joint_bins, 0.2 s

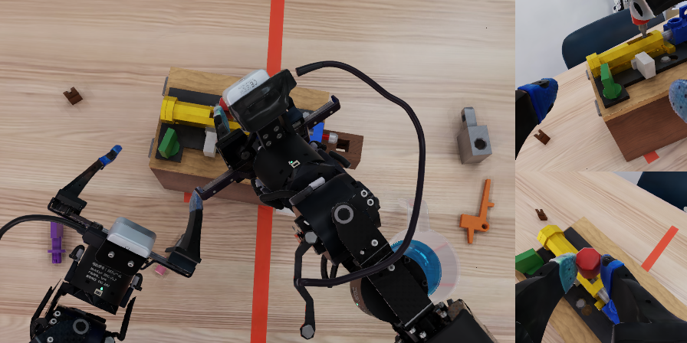R joints 18 14 -41 95 20 -3 -38, 354 45 194, 68 54 -51, 62 -78 0, 19. L joints 4 -45 53 90 -25 30 -31, 283 119 167, 93 -36 -5, -35 -88 -33, 94. Camera 128 1 819, 24 1 -97, 6 -100 0

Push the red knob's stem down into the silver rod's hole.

126 128 128 128 127 128 132 0 128 128 128 128 128 128 128 254
